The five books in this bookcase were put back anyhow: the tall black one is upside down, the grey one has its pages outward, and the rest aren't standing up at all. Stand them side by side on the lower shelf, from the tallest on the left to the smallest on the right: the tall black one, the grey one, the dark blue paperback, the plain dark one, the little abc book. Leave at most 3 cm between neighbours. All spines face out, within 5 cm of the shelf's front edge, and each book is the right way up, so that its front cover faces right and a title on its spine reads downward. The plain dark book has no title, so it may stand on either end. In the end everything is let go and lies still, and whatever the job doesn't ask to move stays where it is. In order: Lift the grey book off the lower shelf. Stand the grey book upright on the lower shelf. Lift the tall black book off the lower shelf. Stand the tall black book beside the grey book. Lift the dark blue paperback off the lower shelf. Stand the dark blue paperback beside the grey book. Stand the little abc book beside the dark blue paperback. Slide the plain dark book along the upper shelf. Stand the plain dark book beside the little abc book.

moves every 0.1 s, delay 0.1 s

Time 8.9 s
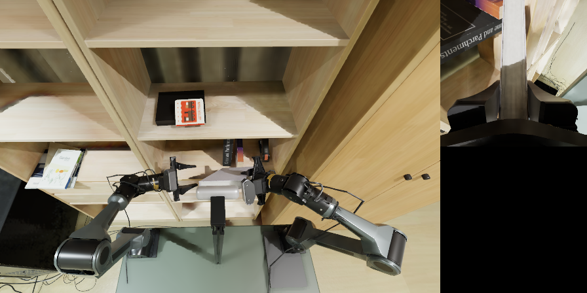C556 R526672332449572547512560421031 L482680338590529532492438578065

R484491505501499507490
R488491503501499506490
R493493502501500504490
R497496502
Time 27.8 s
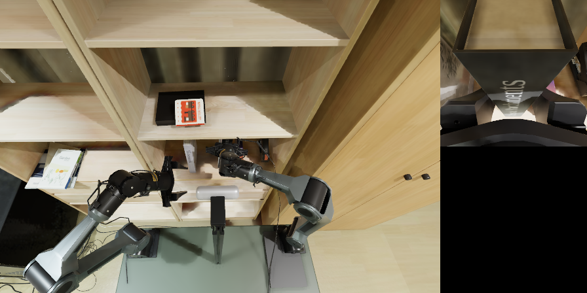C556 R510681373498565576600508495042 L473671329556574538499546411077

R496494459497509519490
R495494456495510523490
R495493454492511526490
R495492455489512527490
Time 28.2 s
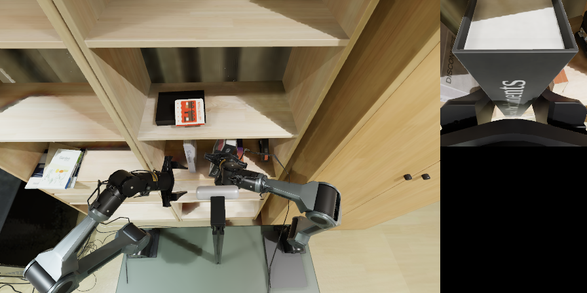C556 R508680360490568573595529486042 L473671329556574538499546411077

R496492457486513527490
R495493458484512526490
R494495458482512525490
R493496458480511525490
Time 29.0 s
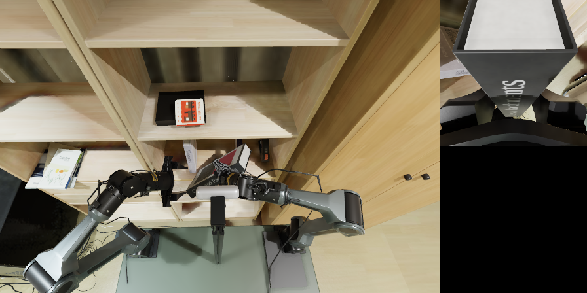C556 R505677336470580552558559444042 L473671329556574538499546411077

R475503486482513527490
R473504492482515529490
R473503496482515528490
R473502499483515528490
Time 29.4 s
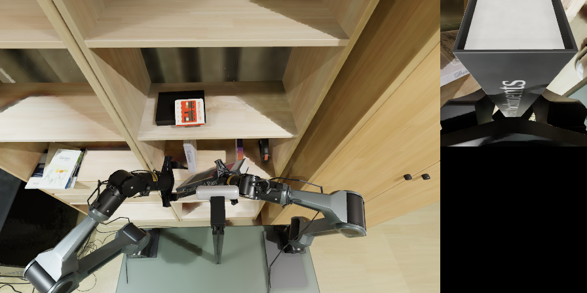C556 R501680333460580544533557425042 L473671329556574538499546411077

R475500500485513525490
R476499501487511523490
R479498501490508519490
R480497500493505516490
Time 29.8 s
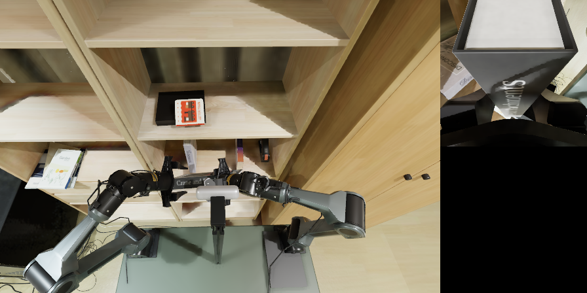C556 R497682334451577540509551414042 L473671329556574538499546411077

R482496499495503512490
R484495498497501510490
R485494497497500509490
R486493497498499508490
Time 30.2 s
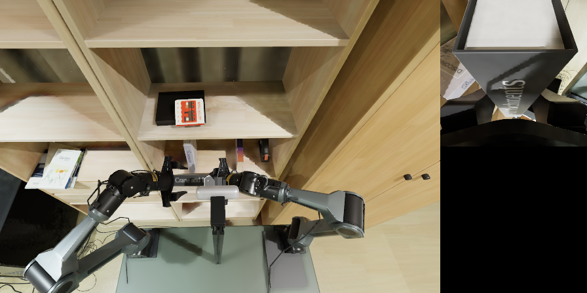C556 R496683334449576540503548412042 L473671329556574538499546411077

R486493497498499508490
R486493497498499508490
R487493498499499507490
R491495499500499505490
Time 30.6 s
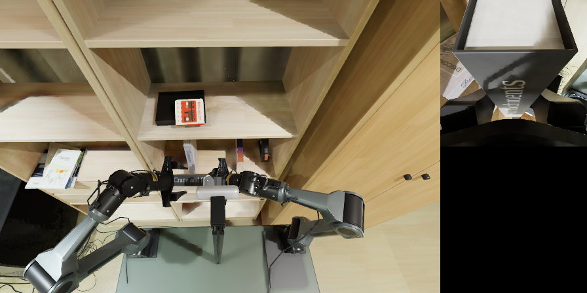C556 R495682334446575539501547412042 L473671329556574538499546411077

R494496500500499503490
R497497500
R499498500
R499498500
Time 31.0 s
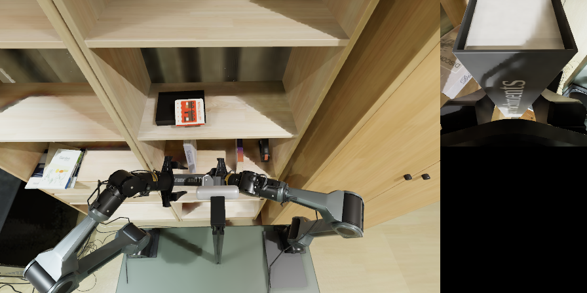C556 R493682333444574538500546411042 L473671329556574538499546411077

R499498500
R499498500
R499498500
hold
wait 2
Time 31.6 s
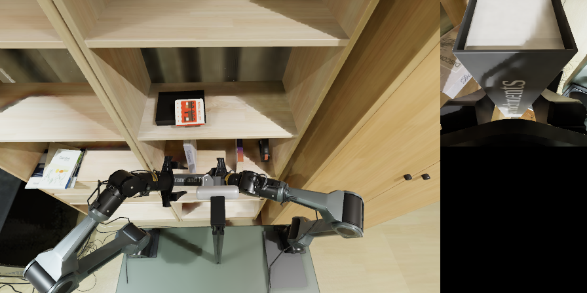C556 R493681334444573538500546411042 L473671329556574538499546411077

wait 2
L504507503
L507515507500500499500
L511523512
L514527516
L513523515
L511518512
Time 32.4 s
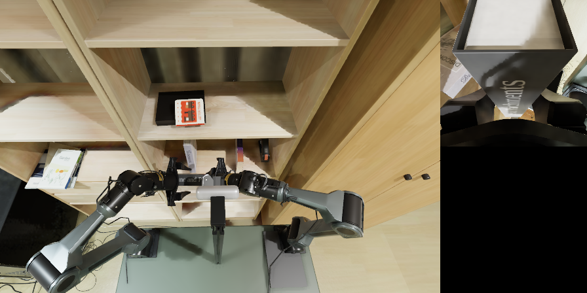C556 R493681334444573538500546411042 L476679332556575536499544410077

L507509507
L504503503
L502499501
L502499500
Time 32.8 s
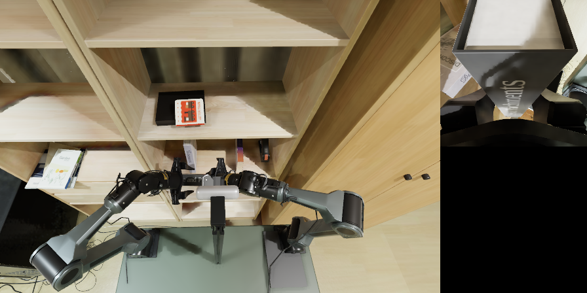C556 R493681333444573538500546411042 L478683335556575536499544410077

L502499500501500499460
L501499500501500499460
L501499500501500500467
L500499500501500500486
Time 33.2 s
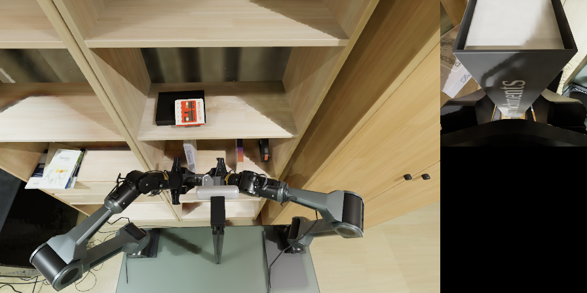C556 R493681333444573538500546411042 L478683335556574537499545411042

L500499499500500500488
L500499499500500500488
L500499499500500500488
hold
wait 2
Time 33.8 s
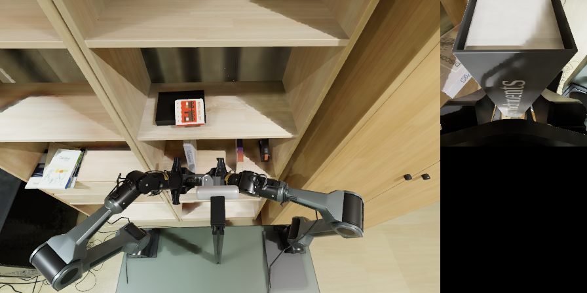C556 R493681333444573538500546411042 L478683335556574537499545411042

hold
R503505500499501498528
R506509499498501496528
R509514498497502495519
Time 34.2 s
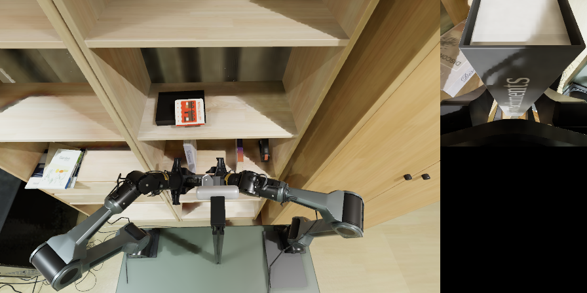C556 R492681334443573538500547412058 L478684334556575536499544410042

R513520497496503492500 L500497503
R515513494496503492500 L500496504
R516506490496502492500 L500496504
R517496487497502493500 L500497503
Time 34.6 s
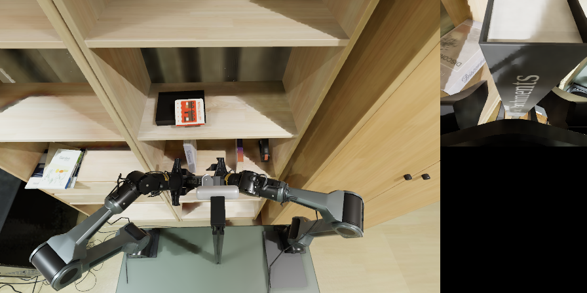C556 R493681333445574538500546411068 L478684334556575535498544410042

R517486484498502494500 L500497503
R524478483497505495500 L500497503
R530473483496508496500 L501497503
R547480496494520499500 L501497502
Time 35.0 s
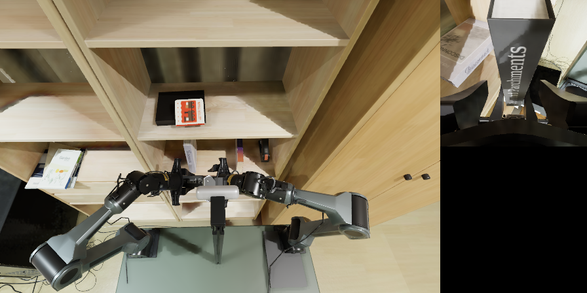C556 R496672328445574538500546411068 L478684334556575535498544410042

R560489509492530502500 L501497501
R570504521490538505481 L501498501
R573516528490542506481
R571530533489545506489 L498498498503502502490
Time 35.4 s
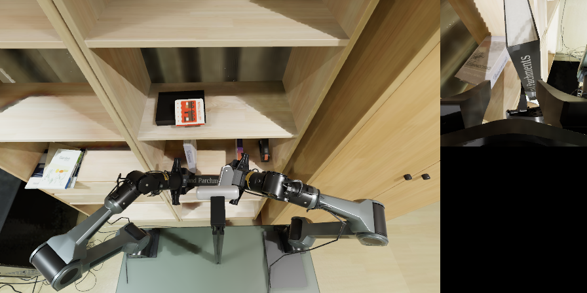C556 R511663331449571549469538413055 L478683334556575536499544410042

R568538535489547506500 L495498496505505504490
R561549535489546506500 L489497492509509509490
R555555535489545506500 L484498488512513514490
R549560534490544506500 L479499485515517519490
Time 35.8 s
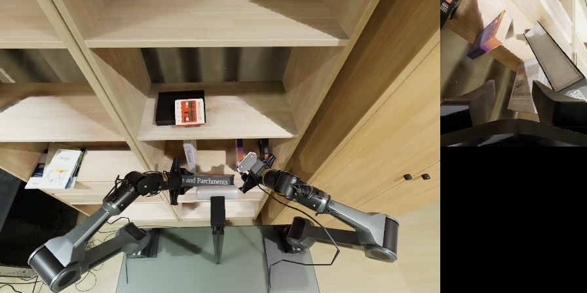C556 R530671342467572562427522436049 L476682334554575538493549413042

R547562532489543505500 L476499485516519521490
R537564533488542505500 L475498487518520523490
R529563534487541505500 L475497490518521524490
R509552530488534504500 L474497493519520524490
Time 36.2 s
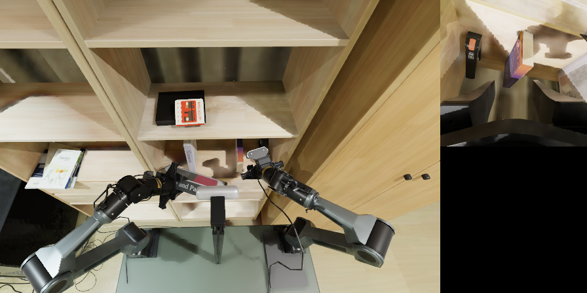C556 R541686353487575565403505474049 L470681329547578541466559427042

R493541525490528503500 L473496496520520524490
R486530516493520500500 L474495499520520525490
R486523509494515498500 L474495501520519525490
R493519502495510495500 L473494504521519526490
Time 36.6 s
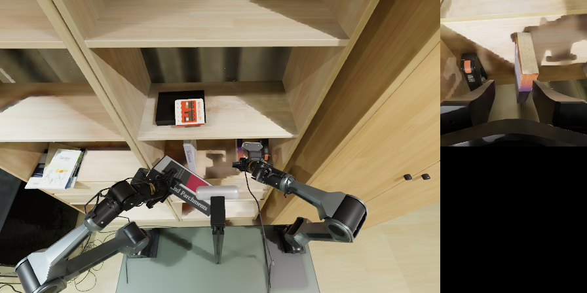C556 R534696362495580560400493502049 L463678327539579547439561449042

R501517499496508493500 L473494506522518526490
R511514497497506492500 L473494509522518527490
R518512496497505491500 L472494512522517528490
R521511496497504490500 L472496515522515529490
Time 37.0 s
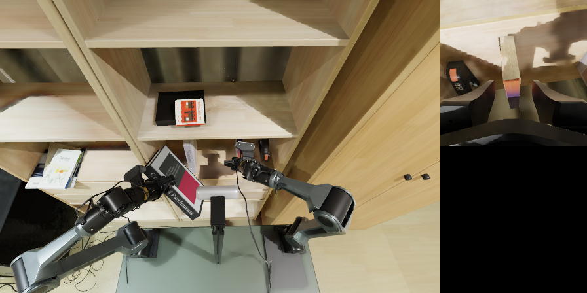C556 R528699363495581559401489506049 L457675327533576556419553476042

R521510496497504490500 L471498518522513529490
R521510496497504490500 L472501521522510529490
R521510496497504490500 L473503524521507529490
R519509497498504490500 L475504527520504528490
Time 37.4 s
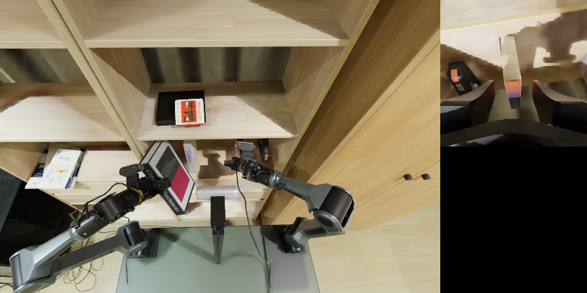C556 R528699363496581559401490507049 L450674330526570566407537498042

R516508497498503492500 L477505529520501528490
R511506497499502495500 L483506531520500525490
R507504497499501497500 L488504534520499523490
R503502498 L494504539519497520490
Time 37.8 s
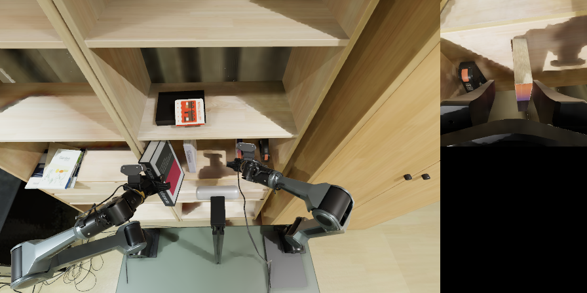C556 R532701363502582558400497509049 L446676336516563576402517506042

L499504542519497519490
L502503545518496518490
L502502545517495517490
L501501544515496515490
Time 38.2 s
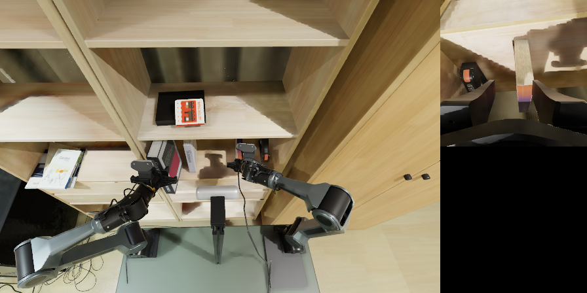C556 R532701362503582558400498509049 L448679347507554584400506504042

L499500543514496514490
L497500540512496513490
L493499537511496513490
L491496530510496512490
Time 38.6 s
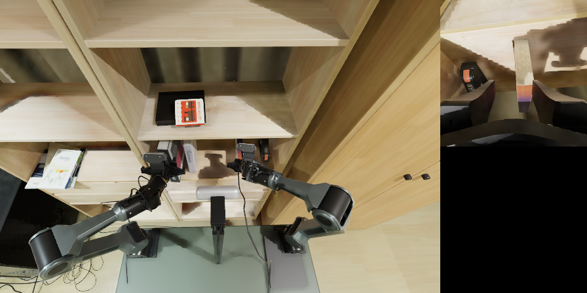C556 R532701362503582558400498509049 L453682359503548588400501503042

L488493524509496511490
L486488517509496510490
L484486512509496509490
L483484509509495509490
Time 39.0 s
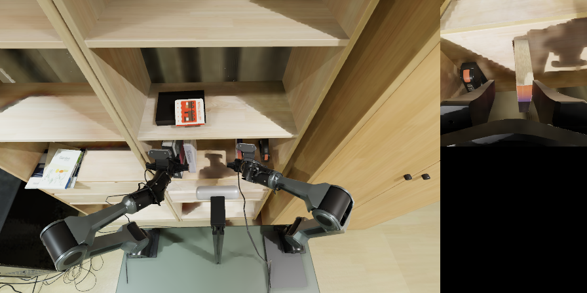C556 R532701362503582558400498509049 L455685364504547588400499504042

L482485508508495510490
L481485507508495510490
L481485507508495510490
L482486506508495509490
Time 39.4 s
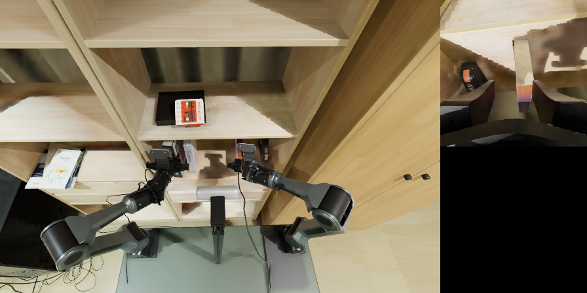C556 R532701362503582558400498509049 L455685365504546589400499505042

L484488505507495508490
L486491503505495506490
L490495502503496503490
L494498500501498502490
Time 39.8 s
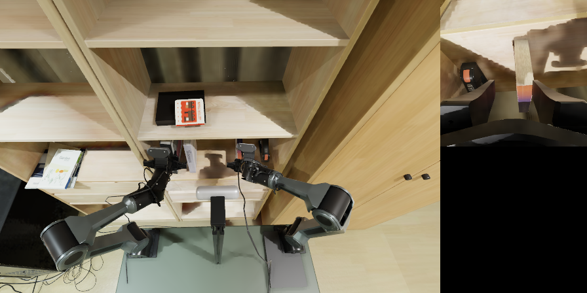C556 R532701362503582558400498509049 L451682366498541591400492502042

L498499500
hold
hold
hold
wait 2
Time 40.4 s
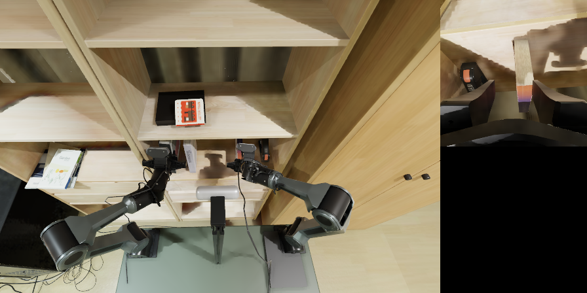C556 R532701362503582558400498509049 L450681366497541591400491500042

L508502501498499496490
L515504503495498494490
L519506507494497492490
L519509509493497492490
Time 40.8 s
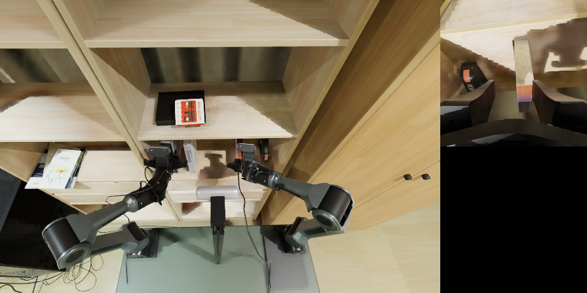C556 R532701362503582558400498509049 L453681367497542590400493500042

L514511509495498494490
L510511507497498495490
L506513504498499496490
L503513503499499497490
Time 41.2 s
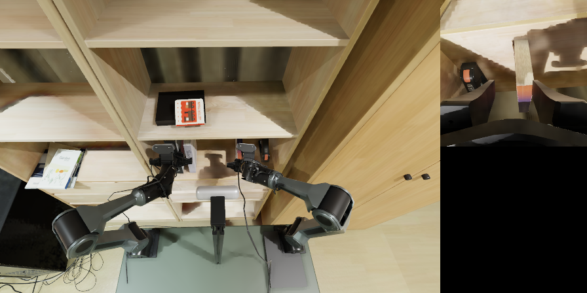C556 R532701362503582558400498509049 L456684369496547588400498496042

L502513501
L500515500
L499516499499500500505
L499516499
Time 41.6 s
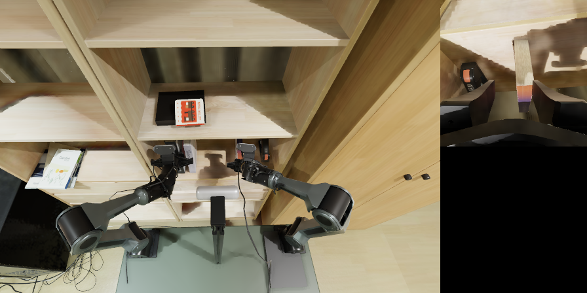C556 R532701362503582558400498509049 L456687370495546589400500495042

L499512499499500500514
L499509499
L499508499498500500496
L498509498497499500489
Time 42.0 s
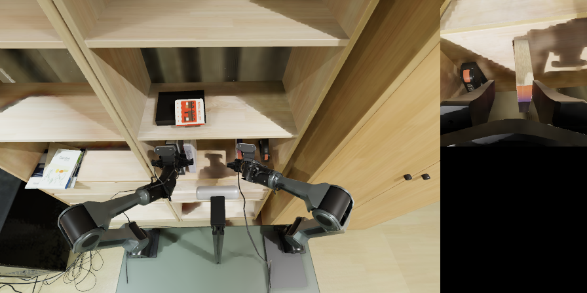C556 R532701362503582558400498509049 L457688370496545589400499496052

L498510497497499500494
L498510497
L498509498
L498509498
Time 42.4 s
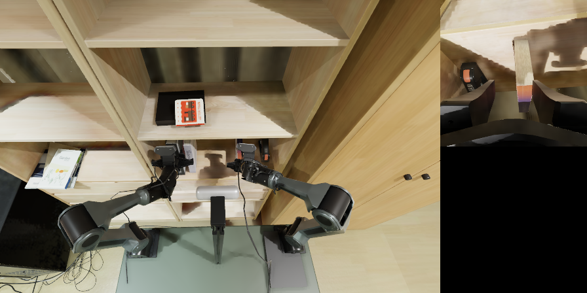C556 R532701362503582558400498509049 L456688370496545589400499496044

L499508498498500500512
L500506499498501500512
L501503500499501500506
hold
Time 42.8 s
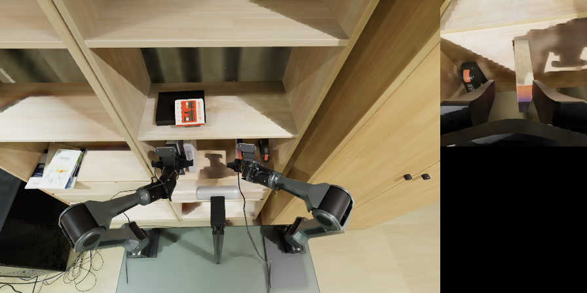C556 R532701362503582558400498509049 L456690370496547588400499496055

hold
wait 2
R498506500 L501499494
R496513500 L501498487499501500500
R492523500500498500500 L502494480
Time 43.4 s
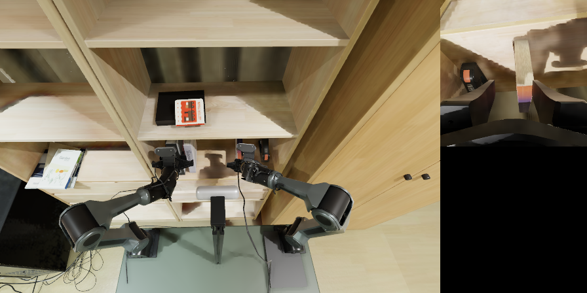C556 R532702362504582557400498510049 L457691369496548588400500496055

R489531499499497499500 L501490476500501501500
R488529509500495500500 L500488470
R491524518500495501500 L499487466500501502500
R494518524500494501500 L496491467499501501500
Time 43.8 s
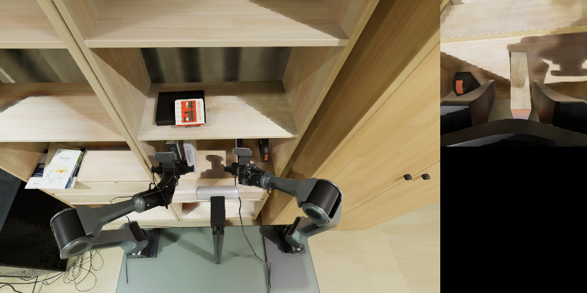C556 R530711364504582557400500507049 L458688361498548588400501498055

R497514526500495501500 L493496470498501500500
R496509522501495501500 L492500477498502499500
R496505519501496501500 L494502483498502499500
R496500512501497501500 L497501491
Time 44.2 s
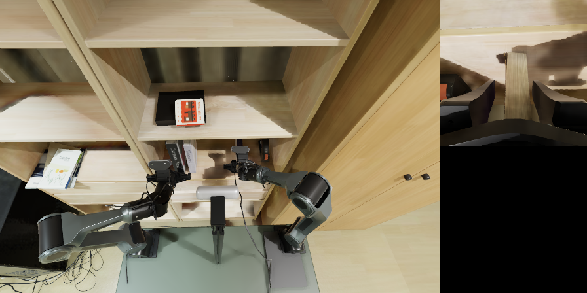C556 R529717370502583556400501502049 L456686352500550587400503498055

R497497507 L500501496
R497495504 L501501498500502503500
R498495503 L502501499500502503500
R498495503501500502467 L502501500501502503500
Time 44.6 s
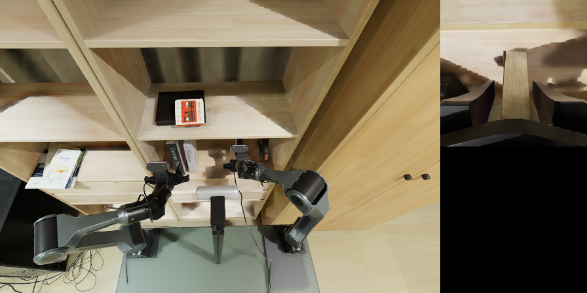C556 R529718372502583556400502500049 L455686350500551586400504497055

R498494503501500502467 L503500500501503502500
R498495502501500502481 L502500500
R498496502501500502489 L502500501
R498496501501500502489 L502499501
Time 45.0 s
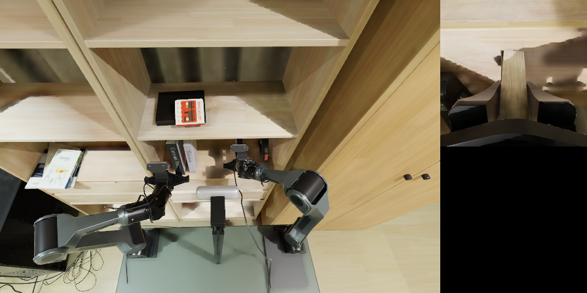C556 R529718372502582557400502500029 L455686350500551586400503498055

R498496501501500502488 L502499500
R499496500 L502500500
R499497500
R500497500
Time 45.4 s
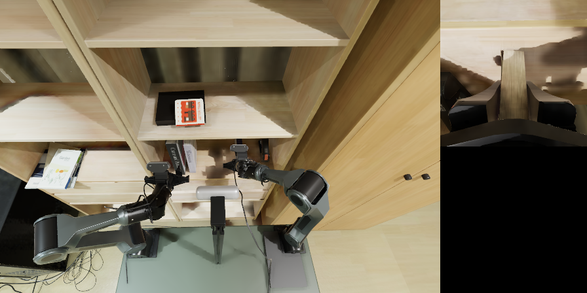C556 R529718372501582557400501500029 L455686350501550586400502500055

R500497500
R500498500
hold
hold
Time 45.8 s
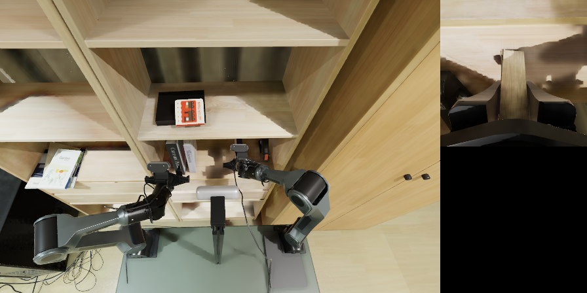C556 R528717373500582557400500500029 L456686350501551586400502500055

hold
R500493496
R499487492
R498482479500495498490 L504498499499502502509
R497482468501490495490 L507497498498505504509
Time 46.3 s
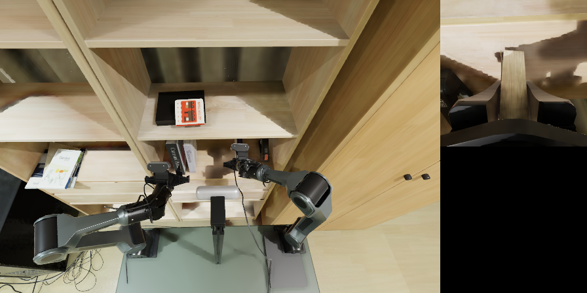C556 R528714372498582558400498500029 L456686350501550586400502500057

R496486462503481492490 L514495497496511508505
R495491462505475489490 L520493495494516510500
R494495464506470488490 L526491494494521512500
R493496468508468488490 L529490493493524513500
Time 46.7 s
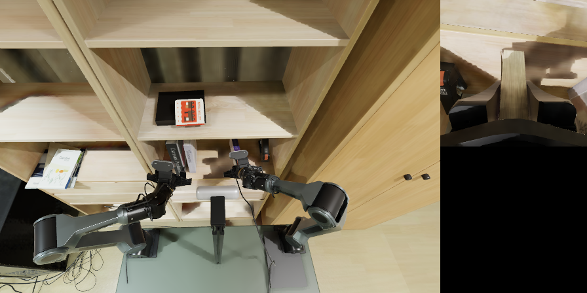C556 R527709360492580560402504481029 L460685349507554584401492513064

R491497469509467489490 L531489492494525514500
R488498469509466490490 L532489491494527513500
R488499469509466490490 L533490491495527513500
R488500468510466490490 L534491492496528512500
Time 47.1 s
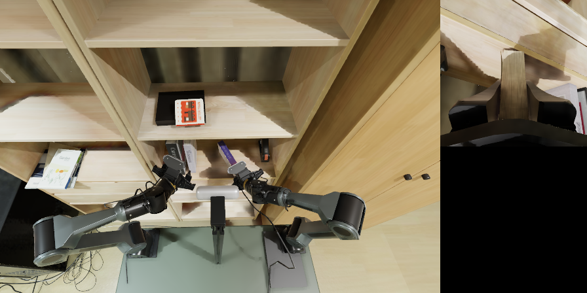C556 R525706349478575562415516450029 L467683347516562576411475539064

R489501470509469491490 L535490492497528511500
R490502472509472492490 L536489492497528509500
R490503477507476493490 L537489493497528508500
R492504480506480493490 L537488493498529507500
